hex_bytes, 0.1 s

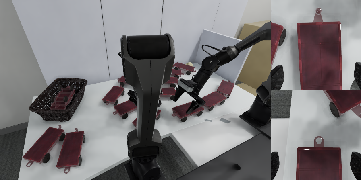R 224 478 538, -46 86 -22, -40 2 92, 93. L 52 472 518, 24 95 19, 80 -8 -59, 93. Camera 569, 0 58 81, 100 0 0

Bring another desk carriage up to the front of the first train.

8028047FF8008008001038048028068008008000F1
